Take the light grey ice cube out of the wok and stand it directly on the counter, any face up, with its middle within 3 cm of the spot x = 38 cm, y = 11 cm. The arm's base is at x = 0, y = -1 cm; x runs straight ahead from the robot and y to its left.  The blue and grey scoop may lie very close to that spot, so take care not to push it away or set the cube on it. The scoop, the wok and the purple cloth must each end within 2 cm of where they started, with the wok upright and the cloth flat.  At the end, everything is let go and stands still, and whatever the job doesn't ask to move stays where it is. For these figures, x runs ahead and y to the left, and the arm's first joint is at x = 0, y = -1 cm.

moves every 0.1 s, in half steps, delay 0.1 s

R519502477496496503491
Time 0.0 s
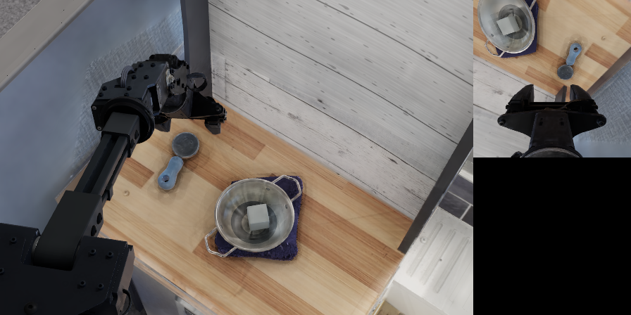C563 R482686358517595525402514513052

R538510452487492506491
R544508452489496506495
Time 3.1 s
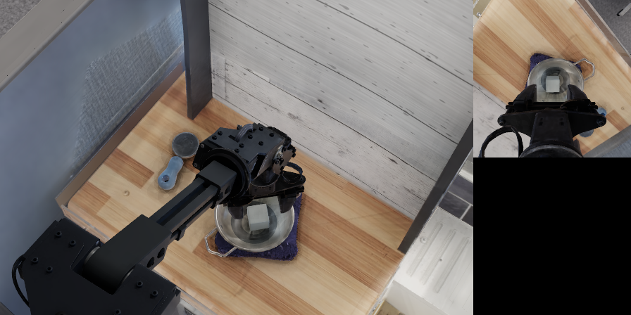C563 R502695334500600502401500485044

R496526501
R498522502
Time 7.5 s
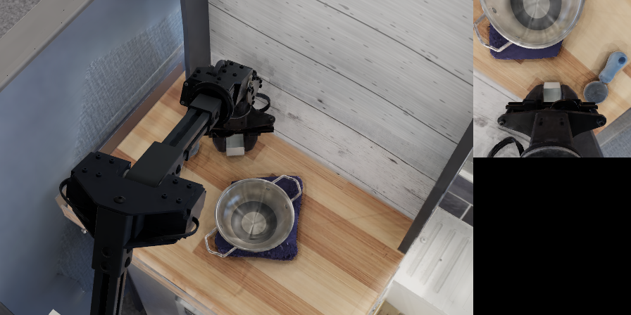C563 R495708363498600503400499495023

R499498504
hold
R498498502500500500514
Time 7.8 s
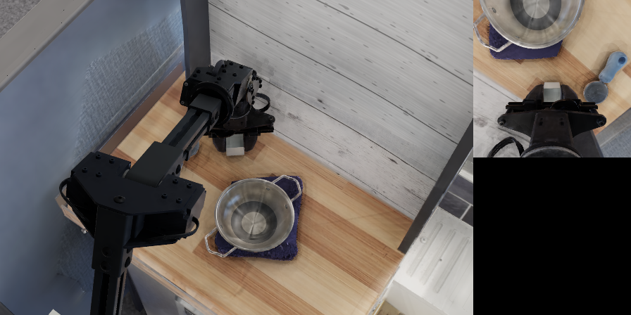C563 R495708363498600503400499495023

R500500500500500500513
R500500498500500500509
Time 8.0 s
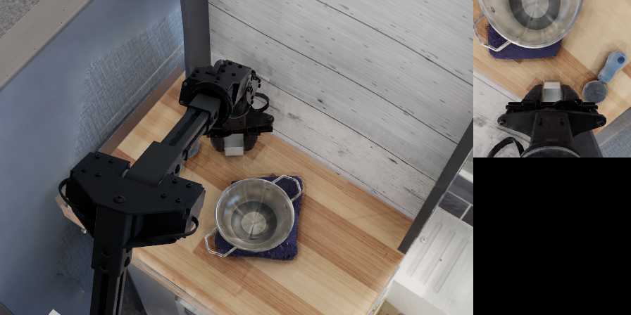C563 R494708363498600503400499495030

hold
hold
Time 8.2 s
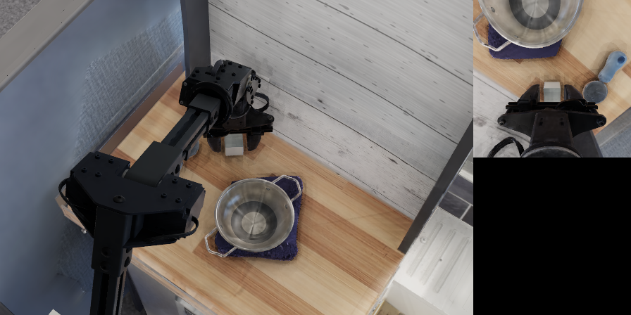C563 R494708363499600503400499495034

hold
R500466500
R500432500
R492414489
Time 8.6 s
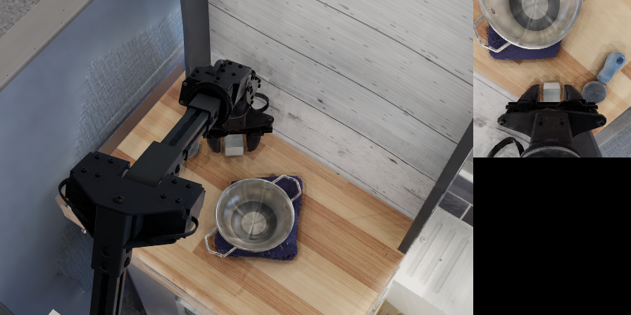C563 R494708363498600503400498495034

R485406482
R490440487
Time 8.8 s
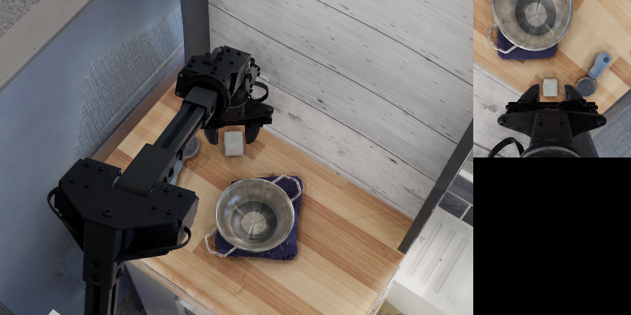C563 R494701362498600502400498495034

R495476495
R499496496
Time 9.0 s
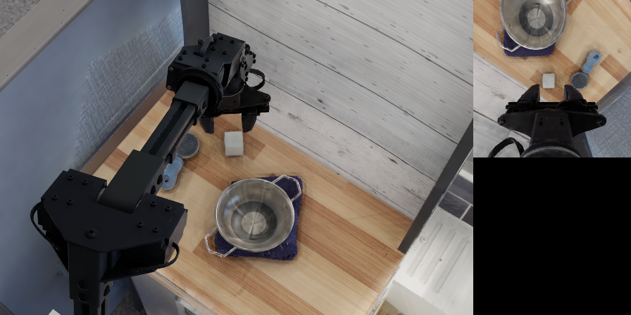C563 R493692361499600506400499495034

R499498496
R499500494
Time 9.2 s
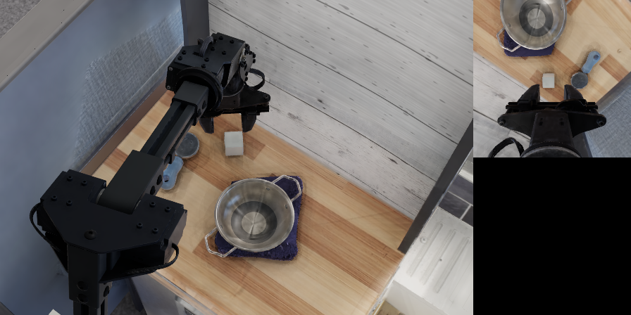C563 R493692361499600506400499495034

R499498496
hold
hold
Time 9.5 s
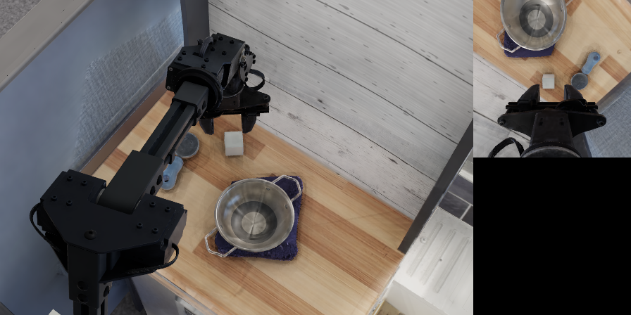C563 R493692361499600505400499495034

hold
hold
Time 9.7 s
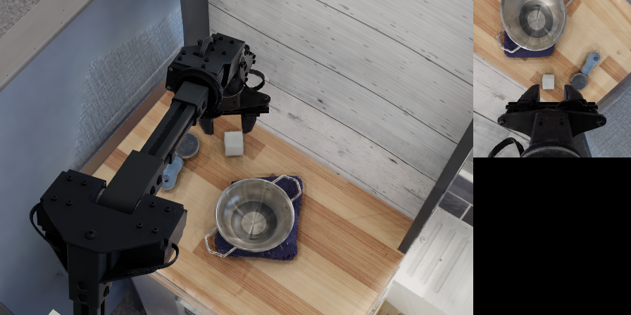C563 R493692361499600505400499495034

hold
hold
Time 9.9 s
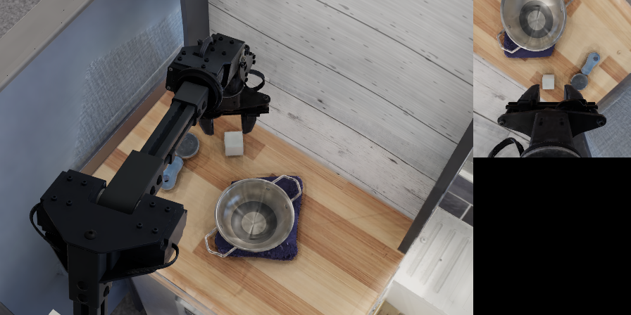C563 R493692361499600505400499495034

hold
hold
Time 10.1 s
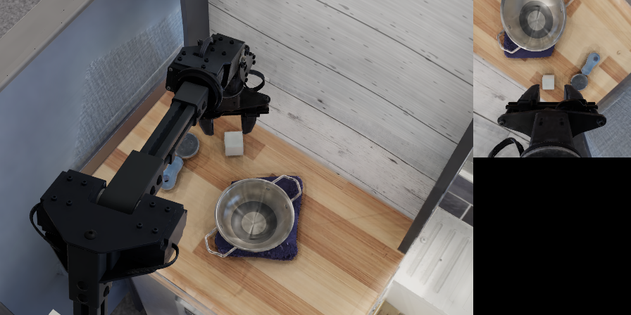C563 R493692360499600504400499495034

hold
hold
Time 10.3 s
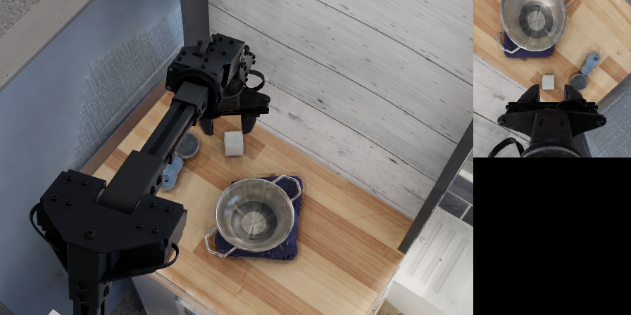C563 R492692360499600504400499495034

hold
hold
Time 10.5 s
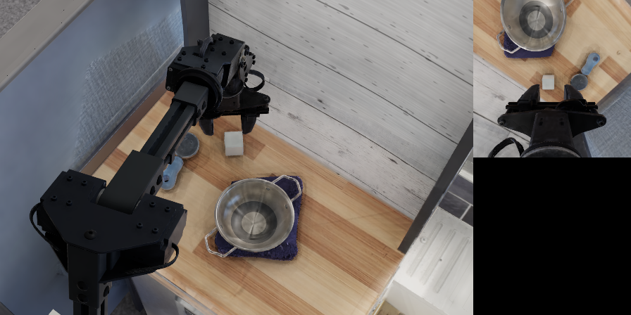C563 R492692360499600504400499495034

hold
hold
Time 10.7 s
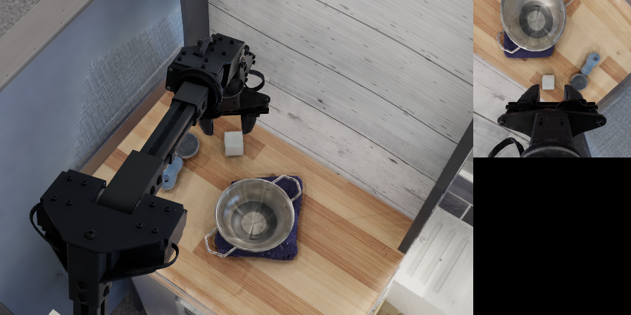C563 R492692360499600504400499495034

done
